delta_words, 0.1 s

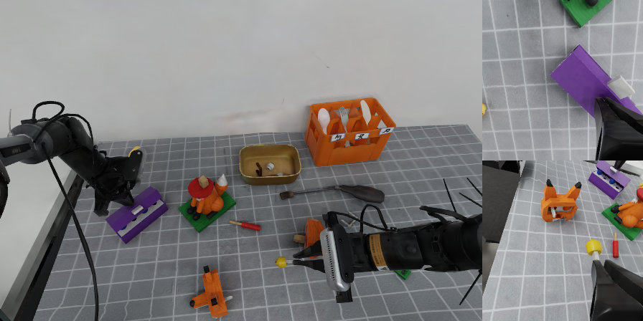R 93 508 192, -78 61 13, -3 -24 97, 3. L -284 534 347, 16 99 1, 2 1 -100, 0. Camera 616, -3 75 66, 100 3 0

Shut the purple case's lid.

R right 0 tipaway 0 close 3 L right 12 down 4 near 6 ccw 1 tipright 1
